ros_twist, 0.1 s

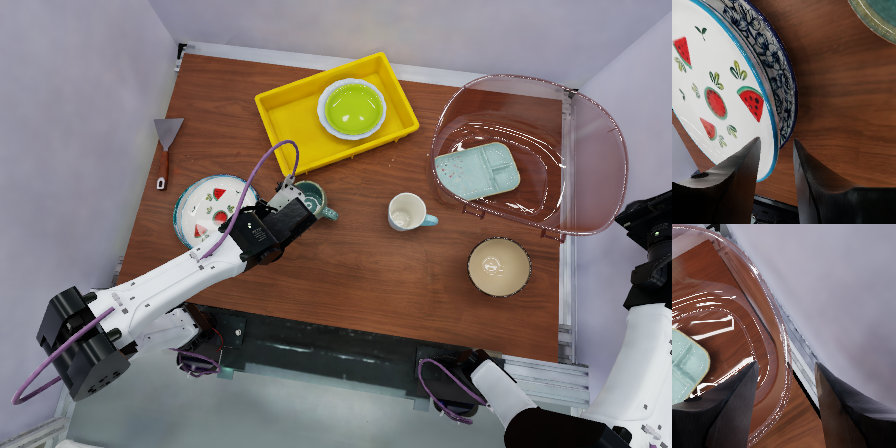R 351 -542 235, 75 -47 -46, -54 -84 -4, 44. L 238 209 84, 42 36 -83, -28 -82 -49, 25. Camera 134 -12 794, 20 5 -98, 15 -99 -2

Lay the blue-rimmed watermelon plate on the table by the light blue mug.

right_twist: {linear: {x: 0.000, y: 0.000, z: 0.000}, angular: {x: 0.00, y: 0.00, z: 0.00}}
right_gripper: {position: 0.044}
left_twist: {linear: {x: -0.002, y: -0.001, z: -0.009}, angular: {x: 0.00, y: 0.00, z: 0.00}}
left_gripper: {position: 0.025}
